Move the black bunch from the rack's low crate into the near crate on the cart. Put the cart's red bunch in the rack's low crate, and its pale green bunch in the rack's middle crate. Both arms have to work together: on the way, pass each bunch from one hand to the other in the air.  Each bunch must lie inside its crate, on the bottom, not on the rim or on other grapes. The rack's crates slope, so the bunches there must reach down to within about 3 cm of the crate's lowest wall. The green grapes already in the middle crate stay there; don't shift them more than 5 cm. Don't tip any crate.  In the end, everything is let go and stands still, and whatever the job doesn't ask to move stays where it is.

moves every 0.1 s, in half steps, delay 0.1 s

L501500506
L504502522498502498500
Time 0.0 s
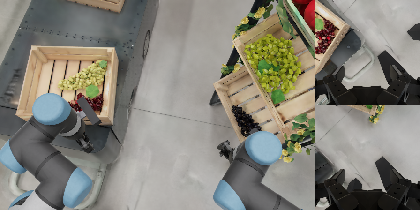C570 R561723278502600501562499421085 L437722303499600502559502420085

L509504545496504496500
L513510577493508493500
L512518613493510489500
L509532652492514485500
L495548690492516481500
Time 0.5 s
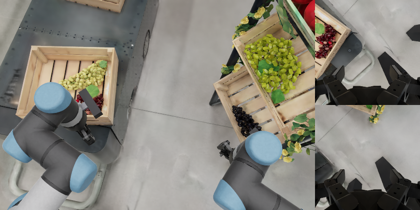C570 R561723278502600501562499421085 L439723311502600501557499418085

L476572722494518479500
L447598747495520474500
L449586697498516480500
L420608708500518478500
L389634715503518475500
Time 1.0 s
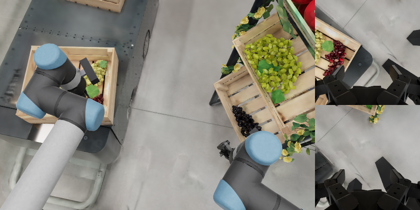C570 R561723278502600501562499421085 L436732342513599497549491413085

L404612672504514481500
L371642683506514477500
L398612632504510483500
L363642644508512481500
L327674648512514479500
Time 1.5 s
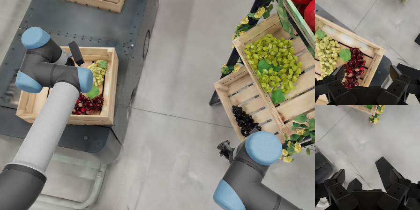C570 R561723278502600501562499421085 L421749369523597498541489409085

L354646617510512483500
L324674616514512482500
L366632579511508487500
L343656576515510486500
L324672568517510486500
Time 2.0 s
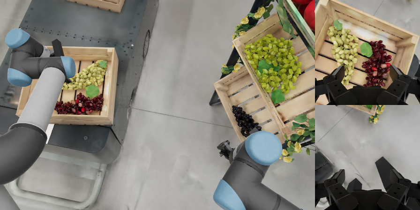C570 R561723278502600501562499421085 L398771387532595503534491406085

L357642550513508489500
L348652541515508488500
L354646528515506488500
L365638519513506491500
L390614510511504493500
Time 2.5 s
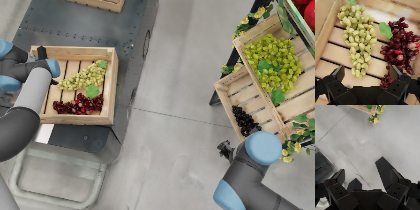C570 R561723278502600501562499421085 L376792395538592509529497404085

L426582504508504495500
L456552499
L475532497
L488520497
L494514497
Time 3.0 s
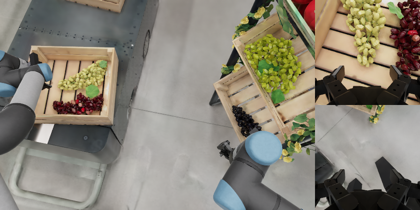C570 R561723278502600501562499421085 L365802397540591512527501404085

L496512496
L498510496
L498508496
L500504498
hold
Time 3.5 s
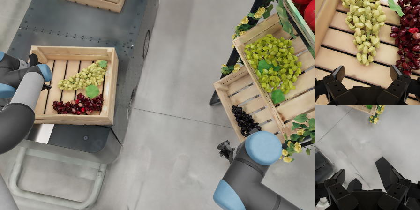C570 R561723278502600501562499421085 L365804396541591512527500404085

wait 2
R498500502
R495500509500504500500
R490500521500508500500
R484500534500512500500
R475502551500516500500
R465502564502522498500
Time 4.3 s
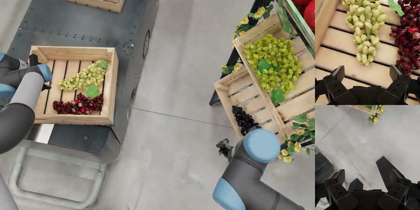C570 R560723280502600500559499420085 L364804396541591512527500404085

R452504580502526498500
R440508591502530498500
R427512601502534498500
R411516608502536498500
R398520614504540498500
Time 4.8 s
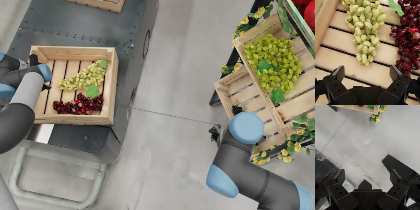C570 R552724292503600500548499412085 L364804396541591512527500404085

R382526616504542498500
R368530615504542498500
R353536613504544498500
R343542606504544500500
R332546599504544500500
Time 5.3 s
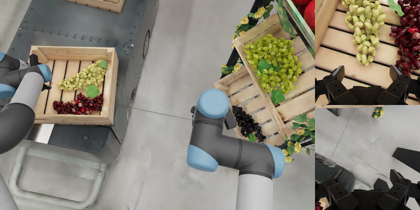C570 R535728308504600501528500404085 L365804396541591511527500404085

R327550590506542499500
R323552578506540499500
R324552568506538499500
R331552555504536500500
R340550544504532500500
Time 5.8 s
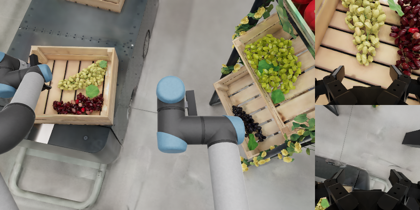C570 R509736321505600503506502400085 L365804396541591511527500404085

R355548534504530500500
R374542524504524500500
R397534517504520500500
R425526512502514500500
R453516507502510500500
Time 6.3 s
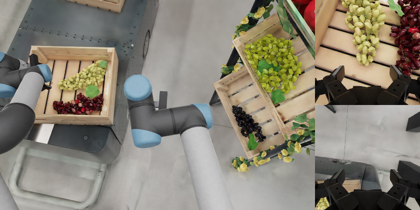C570 R489742326505600504492504400085 L365804396541591511527500404085

R472510505
R486504504
R492502503
R496500504
hold
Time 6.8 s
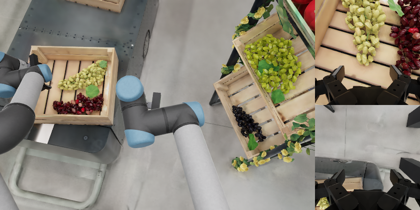C570 R484744326506600504488505401085 L365804396541591512527500404085

hold
hold
hold
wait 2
L504512502500500500495
L508522503500498500495
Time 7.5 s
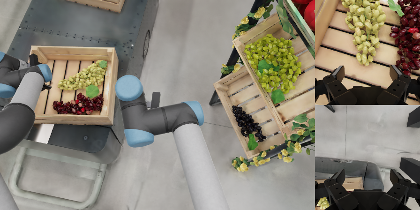C570 R484744327506600504488505401085 L365804396541591512527500404085

L515532504500498500495
L519544506
L521554506
L521558504
L520560502
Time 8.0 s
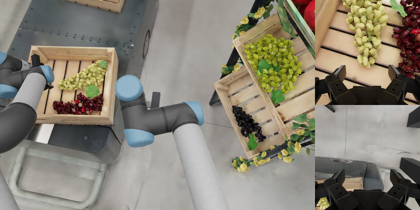C570 R484744327506600504488505401085 L366806397540591513528501404080

L520562502
L520564502
L520564502
L520562502
L520560500
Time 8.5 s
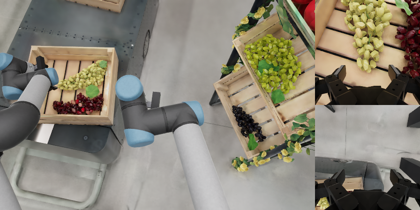C570 R484744327506600504488505401085 L369812399540591513528501404080

L518556498
L516552498
L514550498
L514548498
L512546497
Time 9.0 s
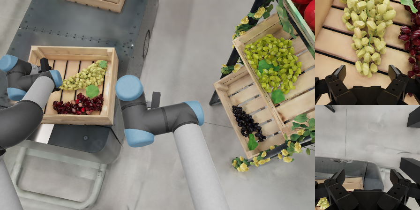C570 R484744327506600504488505401085 L371817399540591513528501404080

L512544497
L510540497
L510538497
L510538497
L510536497
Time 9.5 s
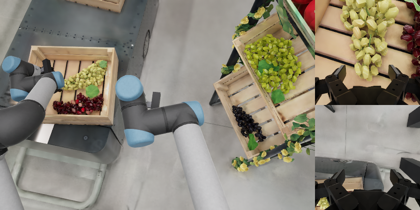C570 R484744327506600504488505401085 L373820400540591513528501404080

L508534497
L508532497
L506530497
L506530497
L506528497
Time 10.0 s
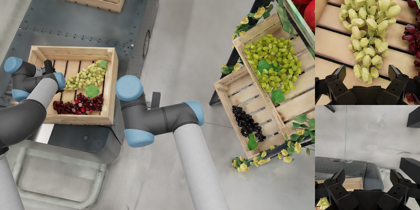C570 R484744327506600504488505401085 L373822400540591513528501404080

L506528497
L506528497
L506528497
L506528497
L506528497
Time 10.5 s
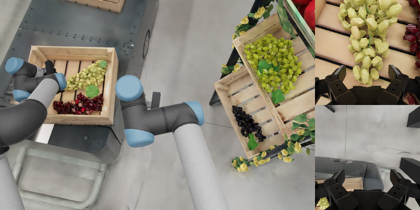C570 R484744327506600504488505401085 L374824400540591513528501404080

L506528497
L506528497
L504526498
L504524498
L502522498
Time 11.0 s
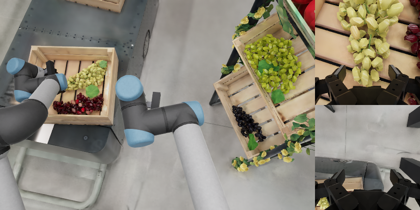C570 R484744327506600504488505401085 L375825400540591513528501404080

L502522496
L502520496
L502518496
L502514498
L502508498
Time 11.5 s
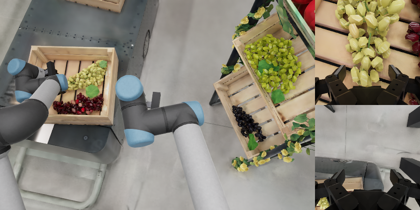C570 R484744327506600504488505401085 L375827400540591512528500404080

hold
hold
hold
hold
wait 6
L500496502500498500460
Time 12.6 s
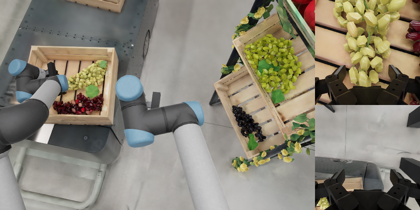C570 R484744327506600504488505401085 L375828400541591512528500404080

L498496502500498500460
L498496502500498500460
L498496502
L498496502500500500460
L498496502500500500460
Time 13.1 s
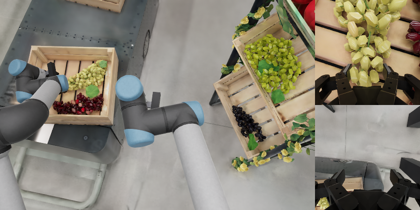C570 R484744327506600504488505401085 L375828400541591512529499404055

L500496502500500500460
L500498502500500500460
L500498502500500500460
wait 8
L500488500502500498490
L500476500503500494490
L500464500505500489490
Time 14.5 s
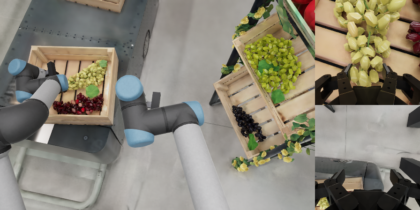C570 R484744327506600504488505401085 L375827400541591512529499404054

L500456498505500487490
L500452498504500485490
L498452496504500485490
L498458496503500488490
L498458496503500488490
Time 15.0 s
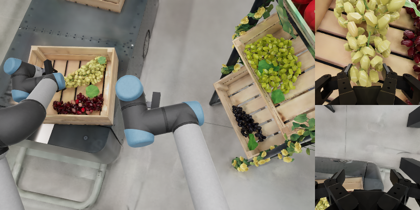C570 R484744327506600504488505401085 L376821400546588514529500404054

L496456496503500488490
L496454498505500487490
L496450498504498485490
L496448498504498485490
L496448500504498485490
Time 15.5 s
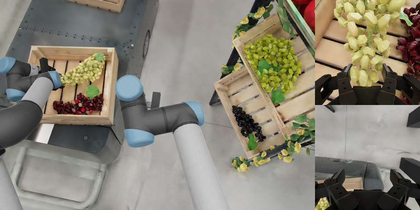C570 R484744327506600504488505401085 L376815400552584515528500404054

L496454500505500487490
L496456500505500487490
L496454498505500487490
L496452498504500485490
L496450498504500485490
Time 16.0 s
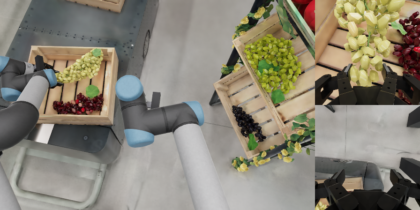C570 R484744327506600504488505401085 L376808400557580517528500404053

L496448498504498485490
L496448500504498485490
L496454500503498488490
L496466500503500492490
L494478499501500494490
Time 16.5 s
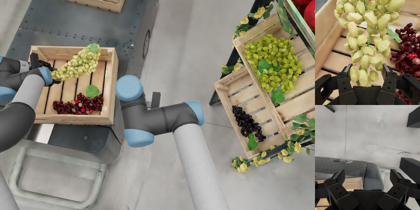C570 R484744327506600504488505401085 L376801400563576518529500404053

L494488499
L494494499
L494496499
L494498499
L496498498
